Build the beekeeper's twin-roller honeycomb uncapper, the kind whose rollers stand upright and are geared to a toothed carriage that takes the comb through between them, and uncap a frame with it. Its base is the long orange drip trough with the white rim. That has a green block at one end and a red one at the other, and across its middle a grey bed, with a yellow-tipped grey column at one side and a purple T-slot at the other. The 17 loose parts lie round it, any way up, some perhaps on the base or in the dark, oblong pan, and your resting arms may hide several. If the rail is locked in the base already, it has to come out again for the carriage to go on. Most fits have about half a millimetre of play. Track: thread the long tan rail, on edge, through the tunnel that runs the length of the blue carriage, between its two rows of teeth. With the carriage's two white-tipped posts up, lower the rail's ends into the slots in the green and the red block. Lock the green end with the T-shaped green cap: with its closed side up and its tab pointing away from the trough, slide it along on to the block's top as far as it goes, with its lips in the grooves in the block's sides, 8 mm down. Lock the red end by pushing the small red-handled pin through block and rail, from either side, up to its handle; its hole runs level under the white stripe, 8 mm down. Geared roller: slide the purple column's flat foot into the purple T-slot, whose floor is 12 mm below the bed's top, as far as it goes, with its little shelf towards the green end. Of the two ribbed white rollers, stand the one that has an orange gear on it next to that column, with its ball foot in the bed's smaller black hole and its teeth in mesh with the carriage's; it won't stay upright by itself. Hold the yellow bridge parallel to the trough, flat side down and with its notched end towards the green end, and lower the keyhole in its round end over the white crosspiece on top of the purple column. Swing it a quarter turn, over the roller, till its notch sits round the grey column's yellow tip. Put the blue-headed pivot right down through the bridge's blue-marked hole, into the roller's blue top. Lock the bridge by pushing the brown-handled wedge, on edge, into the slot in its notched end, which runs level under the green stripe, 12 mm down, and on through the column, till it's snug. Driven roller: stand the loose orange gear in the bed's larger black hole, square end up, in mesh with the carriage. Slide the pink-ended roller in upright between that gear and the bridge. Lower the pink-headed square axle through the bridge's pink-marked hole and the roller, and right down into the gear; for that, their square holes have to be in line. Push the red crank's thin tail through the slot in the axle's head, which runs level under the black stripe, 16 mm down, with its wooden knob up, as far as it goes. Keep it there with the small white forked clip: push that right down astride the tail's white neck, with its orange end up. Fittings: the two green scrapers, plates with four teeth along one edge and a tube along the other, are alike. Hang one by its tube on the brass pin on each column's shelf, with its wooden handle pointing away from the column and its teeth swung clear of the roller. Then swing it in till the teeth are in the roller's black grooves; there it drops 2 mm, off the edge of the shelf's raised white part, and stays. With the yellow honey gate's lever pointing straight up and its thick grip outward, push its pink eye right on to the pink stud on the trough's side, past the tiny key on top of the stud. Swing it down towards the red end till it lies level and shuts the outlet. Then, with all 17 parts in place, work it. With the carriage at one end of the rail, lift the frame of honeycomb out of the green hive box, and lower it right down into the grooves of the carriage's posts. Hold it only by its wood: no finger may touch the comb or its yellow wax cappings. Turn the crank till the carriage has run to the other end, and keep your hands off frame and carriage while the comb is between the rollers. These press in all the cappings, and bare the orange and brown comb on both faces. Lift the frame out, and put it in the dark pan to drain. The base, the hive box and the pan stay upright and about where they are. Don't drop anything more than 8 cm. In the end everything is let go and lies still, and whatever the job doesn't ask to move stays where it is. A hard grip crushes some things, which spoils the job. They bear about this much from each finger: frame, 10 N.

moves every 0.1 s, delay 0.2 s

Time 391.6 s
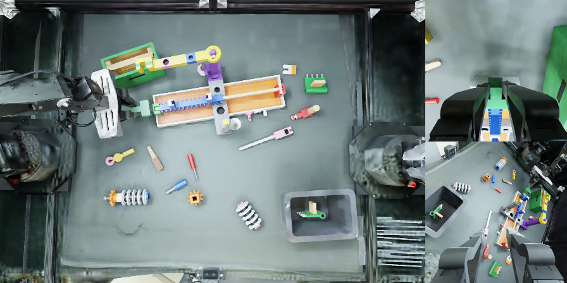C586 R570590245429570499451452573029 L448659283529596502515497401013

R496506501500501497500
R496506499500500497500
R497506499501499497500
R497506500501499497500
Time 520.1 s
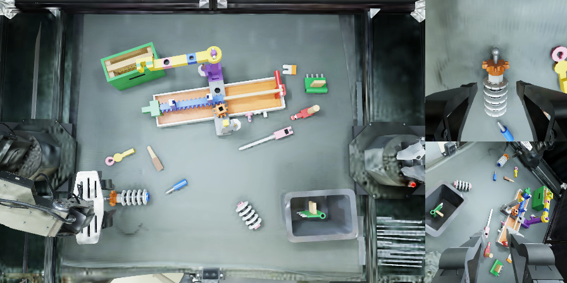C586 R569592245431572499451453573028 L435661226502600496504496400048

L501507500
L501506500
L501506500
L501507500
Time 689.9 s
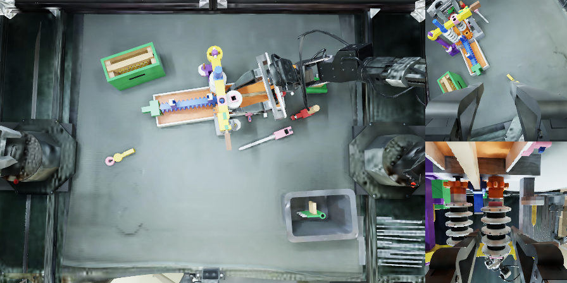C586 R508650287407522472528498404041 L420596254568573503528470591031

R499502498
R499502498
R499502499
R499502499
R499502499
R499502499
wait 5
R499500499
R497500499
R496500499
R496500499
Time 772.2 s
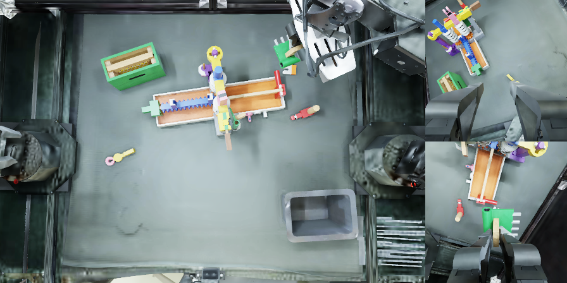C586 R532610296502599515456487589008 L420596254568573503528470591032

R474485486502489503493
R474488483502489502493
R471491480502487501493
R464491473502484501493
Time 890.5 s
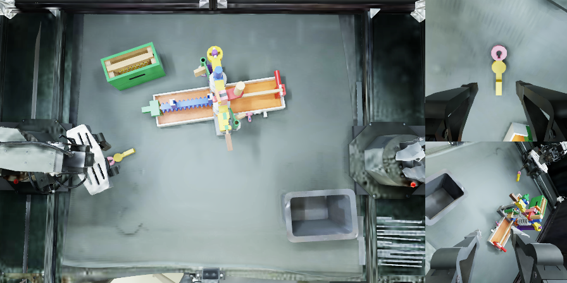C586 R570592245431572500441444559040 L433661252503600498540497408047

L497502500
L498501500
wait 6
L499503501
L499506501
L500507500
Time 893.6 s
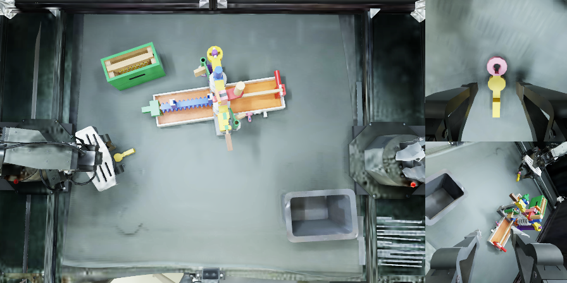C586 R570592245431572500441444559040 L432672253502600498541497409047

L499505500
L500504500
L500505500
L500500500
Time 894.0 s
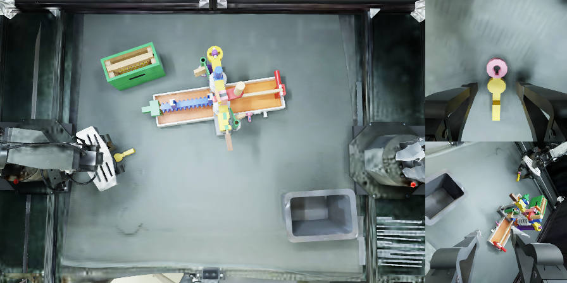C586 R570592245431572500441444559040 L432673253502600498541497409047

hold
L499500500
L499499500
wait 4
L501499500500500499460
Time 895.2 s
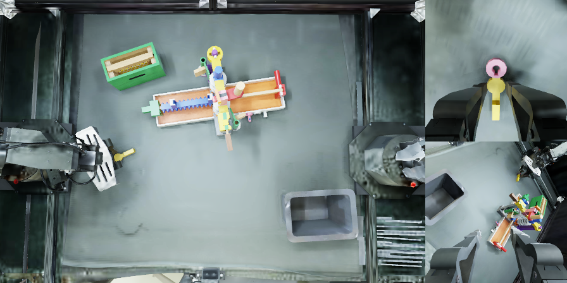C586 R570592245431572500441444559040 L432673253502600498541497409022

L500500500500500500479
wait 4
R492501496503493500500 L500485500
R484502492506487501500 L500470500
R485502496504491501500 L502473500
R485503494503491502500 L512472502503498499490
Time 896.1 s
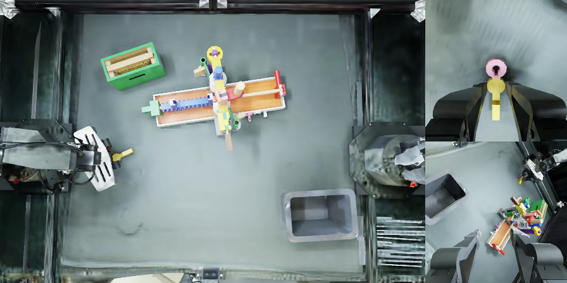C586 R568593244430572497437441551040 L431669253501600498541497409022

R484504493504489502500 L521469504506496499490
R483504493505488502500 L525466504507496499490
R483504494505488502500 L530469503509496499490
R483505494506488503500 L535473504511494498490
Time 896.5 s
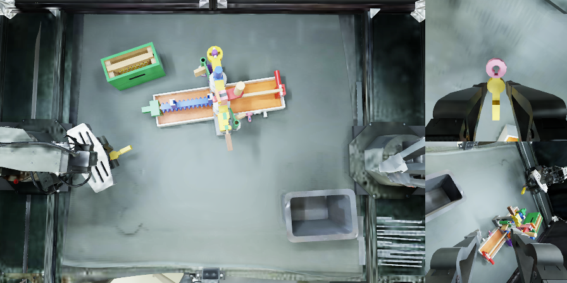C586 R563593242429570492433437539040 L435659254501600503545502411022

R483505495506488503500 L536475504512493498490
R482504494506487504500 L539476502512493496490
R480504494506488504500 L540477502512493495490
R482504495505489504500 L537479500511494495490
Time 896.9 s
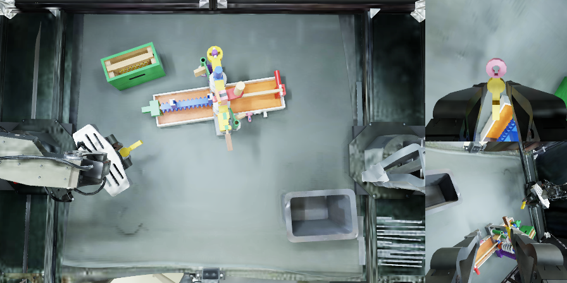C586 R558595240429568486430432522040 L446650256501599516554513417022

R481504495506488505500 L537479499511493494490
R480504495507488506500 L539478497511492492490
R483503497506490506500 L535480496509494492490
R481503497506489506500 L535479493509494491490
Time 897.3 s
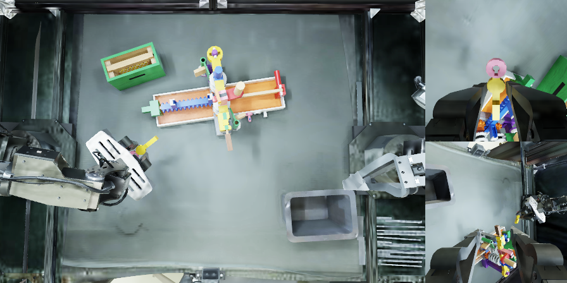C586 R551597238427566480432427505040 L458644257505595530564520426022

R478503497507488507500 L537477492510492489490
R482502499506491507500 L532480492509494490490
R481503500507491508495 L532480490509494489490
R477504501509490509495 L536478489509493487490
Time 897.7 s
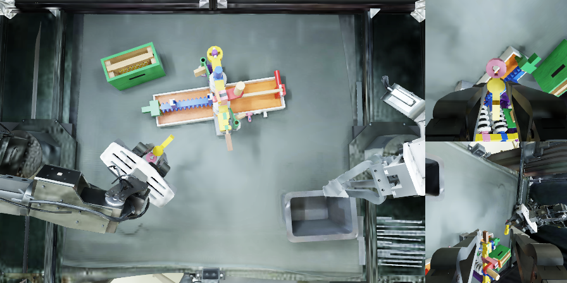C586 R544598237426563475438422489040 L469638255510591541572522435022

R481503501506493507500 L529481489507495489490
R480504503507493508500 L530479487507494488490
R476505504510491511500 L534477485508492485490
R481503505508494508500 L526481487506495488490
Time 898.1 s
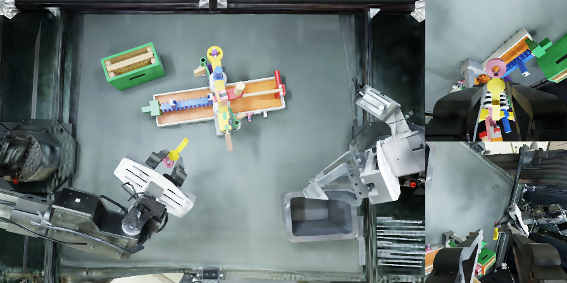C586 R537601238424559473447419474036 L478633252516585551581519444022

R479504507508495509500 L527482484505495487490
R474507508512494511500 L531480482506493484490
R468511514515494512500 L533480477507492482490
R467513515516495512500 L532481475506493482490
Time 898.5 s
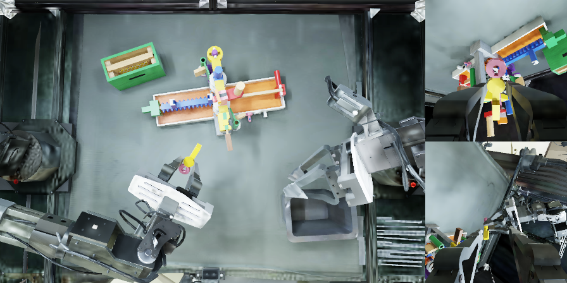C586 R529604240420554473460419458036 L487629248522577559588510453022

R479508512510498508500 L521485482504496487490
R483508511507500505500 L511488491502499492490
R483510510508500504500 L506489495500500495490
R483511511508500504500 L504491496500501496490
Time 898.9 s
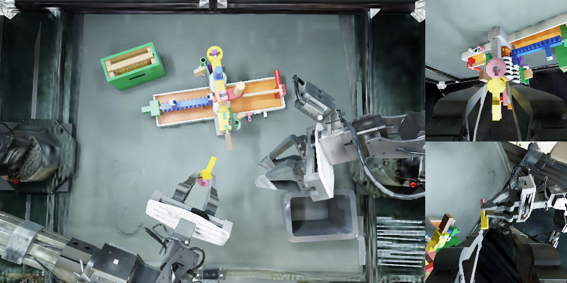C586 R519610244417551476469423444036 L494627243528571565591502460022

R485508509507500504500 L504491496500501497490
R492503505504500503500 L504491496499501497490
R494500502502500502500 L504491496500501497490
R494500500 L504491496500501497490
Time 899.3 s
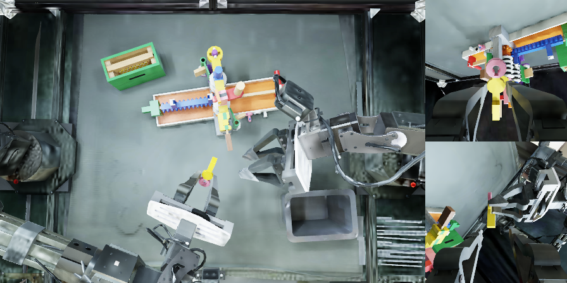C586 R513616248416551480471428437036 L494627243528570565591501460022

R493499499 L504491496500501497490
R493497498 L503491496499501497490
R493494498501500503500 L503491496499501497490
R495492498501500503500 L504491496500501496490
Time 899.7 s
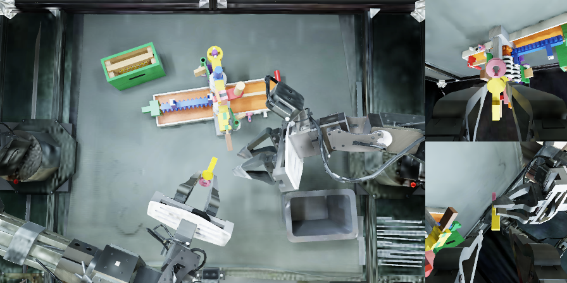C586 R511619248417552481470429437036 L494627242528570565592501460022

R495491497501499503500 L504491496500501496490
R494490498501499504500 L503491497500501497490
R493491498501500504500 L503491496499501497490
R495490498500500503500 L503491496499501497490
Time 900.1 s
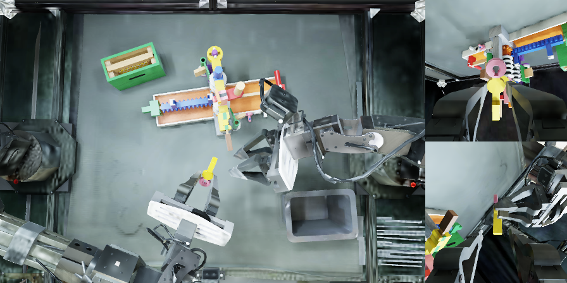C586 R510620248417552481470429436036 L494627243528570566592501460022

R496488498500500503500 L503491496499501497490
R498488499500500503500 L503491496499501497490
R498487499501499504500 L503491497500501497490
R498488499501500504500 L503491497500501497490
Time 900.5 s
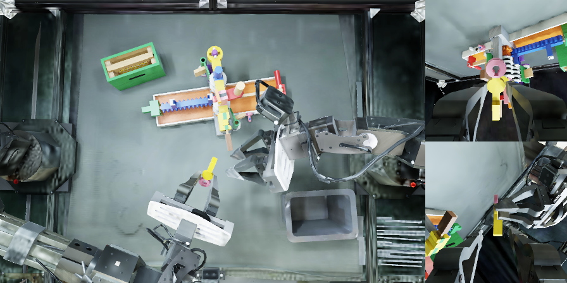C586 R509621248417553481470429436036 L494627242528570565592501460022

R499488499500500503500 L503491497500501497490
R499487499500500503500 L504491496500501496490
R499488499500500503500 L504491496500501496490
R499487498500499503500 L503492496499501497490
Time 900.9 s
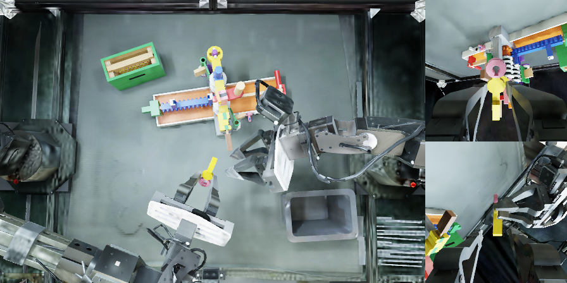C586 R509621248417552481470429436036 L494627243528570566592501460022

R499487499500500504500 L502492496
R499487499500500504500 L502492496
R499488499501500503500 L502492496
R499489499501499503500 L502492496
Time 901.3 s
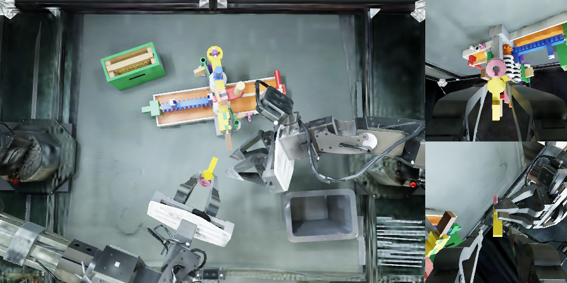C586 R509621247417552481470429437036 L495627243528570566591501460022

R499488499501500503500 L502492496
R499488499500500503500 L502492498
R499487499500500504500 L501493499
R499487499500499504500 L500495499
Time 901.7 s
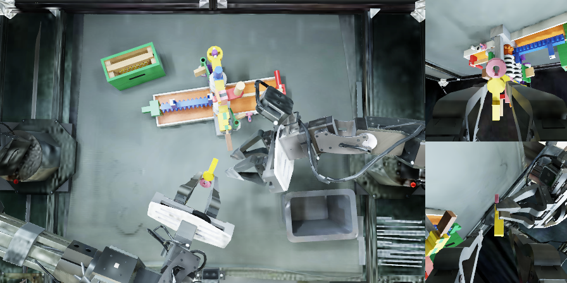C586 R509621248417553481470429436036 L495626242529570565591500459022

R499488499501499503500 L500495500
R500489500 L500496500
R499489500 L500496501
R499487500500500503500 L500496500
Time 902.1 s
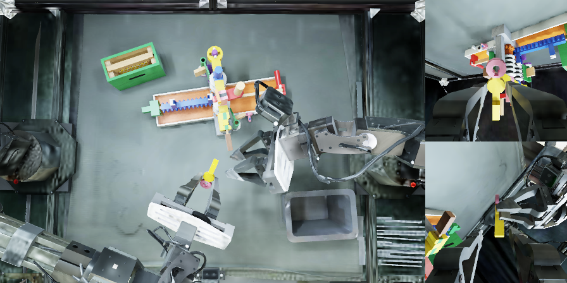C586 R509621247417552480471429436036 L495626242530570565591500459022

R499487500500501503500 L500496500
R499488500500500503500 L500496501
R499487500500500504500 L500496501
R499487499500500504500 L500496500
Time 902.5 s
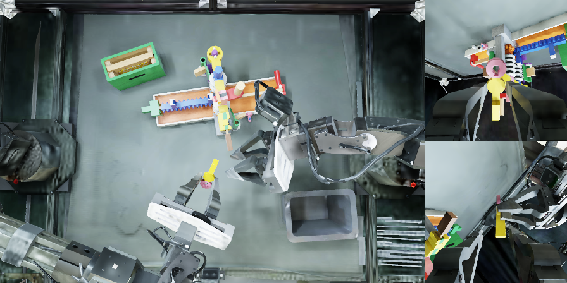C586 R509621247417553481470429436036 L495626242530570565591500459022

R499487500501500504500 L500496501
R499488501501500503500 L500496500
R501481501501500505500 L500496500
R503474501501500506500 L500496500
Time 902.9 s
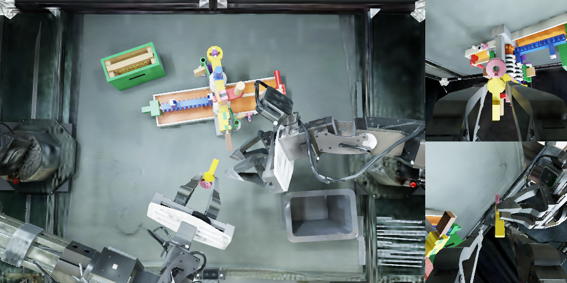C586 R509621247417552481470429436036 L495626242530570565591500459022

R503474501501500506500 L500496500
R501478502501500505500 L500496501
R499486501500500504500 L500497500
R498489500500500503500 L500498500
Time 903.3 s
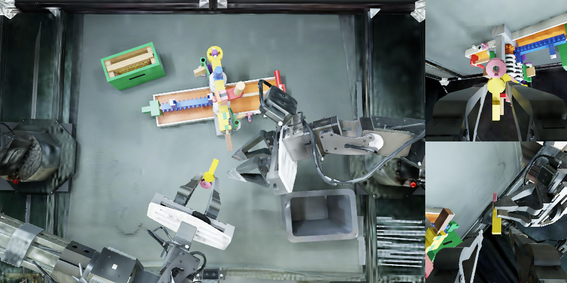C586 R509619247416551480472429435036 L495625242530570565591499459022

R498493501
R497495501500501502500
R497496501
R498494501
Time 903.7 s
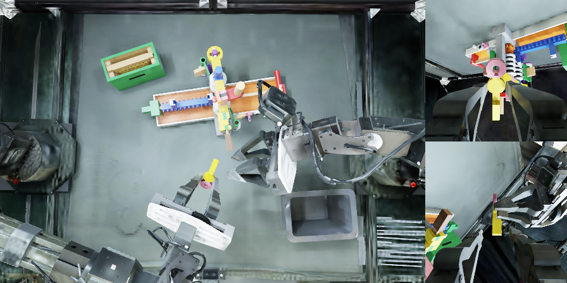C586 R509619247416551480472429436036 L495625242530570565591499459022

R500492500
R501492500
R501492499
R501492499
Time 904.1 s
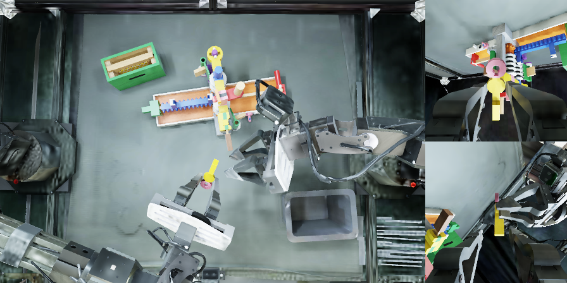C586 R508620248416551481471428436036 L495625241530570565591499459022

R501492500
R501492499
R501492499
R501492499
R501492499
R501492499
R501492499
R501494500
R501496500
R500498499
hold
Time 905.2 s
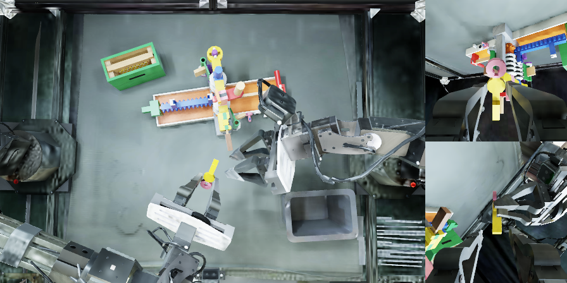C586 R508618247415550481472428436036 L495625241530570565591499459022

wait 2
R498500500
R495501499
R494502499
R492503499500500499500
R491504499
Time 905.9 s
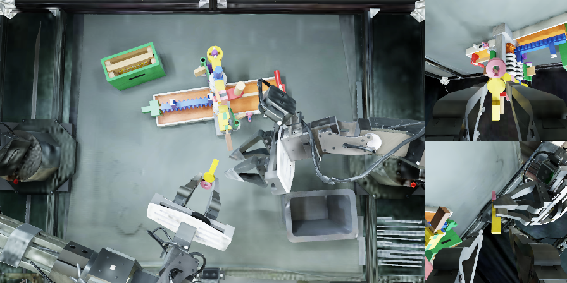C586 R508619247415550481472428436036 L495625242530570565591499459022

R492501499
R492501499
R491502500
R491501500
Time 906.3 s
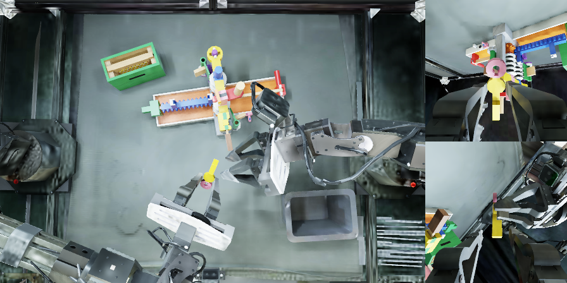C586 R506620247416551481472429436036 L495625242530570565591499459022

R491502499
R491501499
R491502499
R490502499
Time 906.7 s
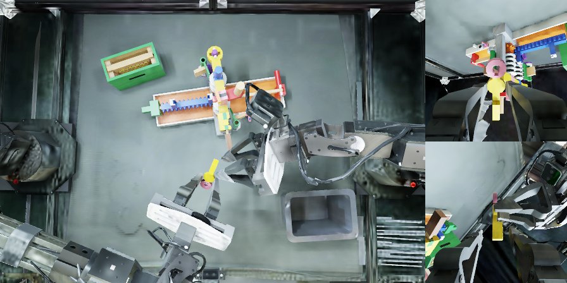C586 R504621246416551481471429436036 L495625242530570565591499459022

R490503499
R491502498
R491502499
R490501499
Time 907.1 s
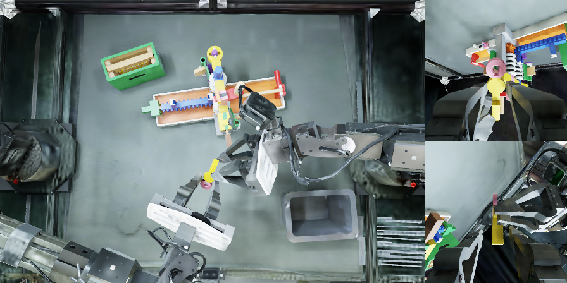C586 R501623246416551481471429436036 L495625242530570565591499459022

R492500500
R495499499
R497499500
R497498500
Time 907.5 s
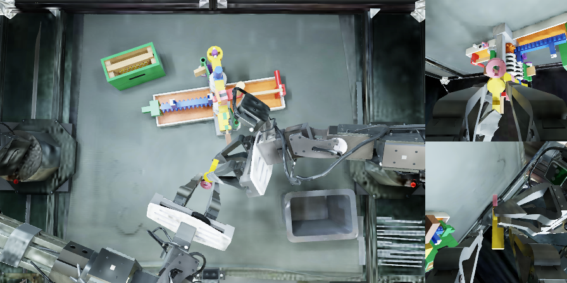C586 R500624246416551481471429436036 L495625242530570565591499459022

R497498500
R498498500
R497498501
R497498500
R497498500
R497498500
R497498500
R498498500
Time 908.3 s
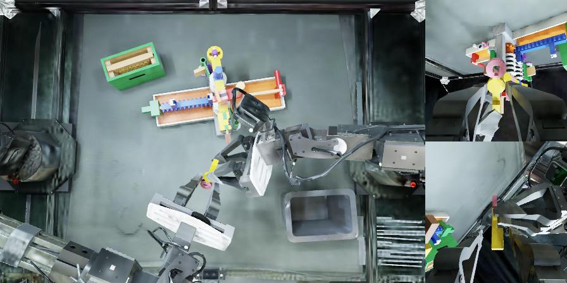C586 R499624246416550481472429436036 L495625242530570565591499459022

hold
hold
hold
hold
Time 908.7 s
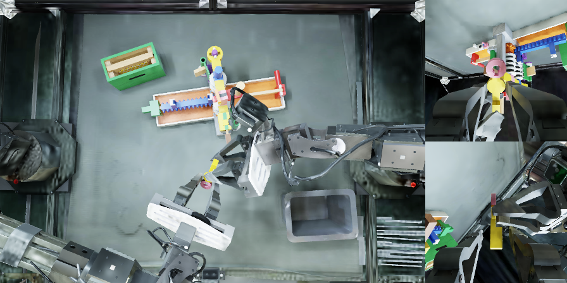C586 R499623246416550481472429436036 L495625242530570565591499459022

R500500500500500499464
R501501500500500499464
R500500500500500500479
R501500501500501500486
R500500500500500500486
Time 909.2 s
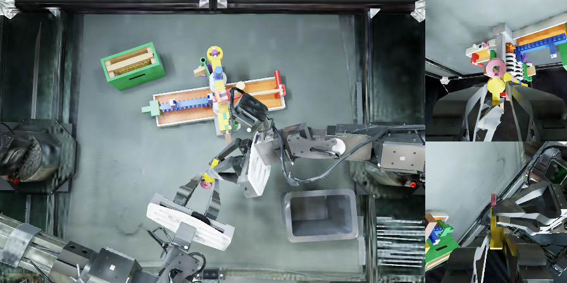C586 R499623246416551481471429436015 L495625242530570565591498459022

R500500500500500500486
hold
hold
hold
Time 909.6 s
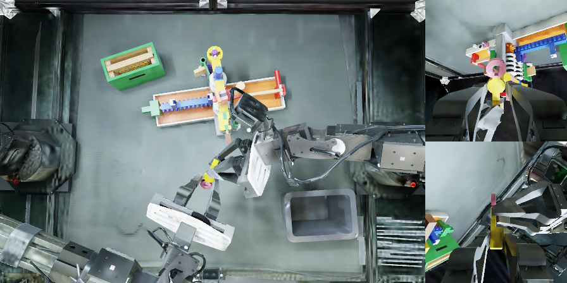C586 R499623245416551481471429436015 L495625241531570565591498459022

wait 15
L500500501500499500514
L500500500500500500514
L500500500500500500511
hold
hold
hold
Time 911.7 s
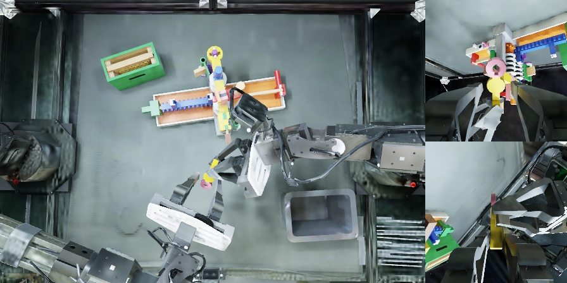C586 R499623245416551481471429436016 L495625241530570565591499459034

hold
L496490491
L492479481
L485470483497499501500
L479466490494499502500
L483473498494499501500
L483479511492498501500
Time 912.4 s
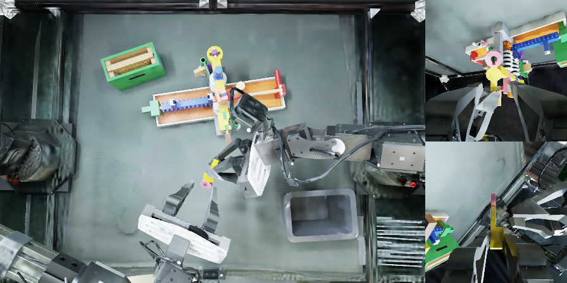C586 R499623245416551481471429436016 L491617237529572564592499460034

L481482521490497501500
L477483529489495502500
L475487531489496502500
L472489529488496502500
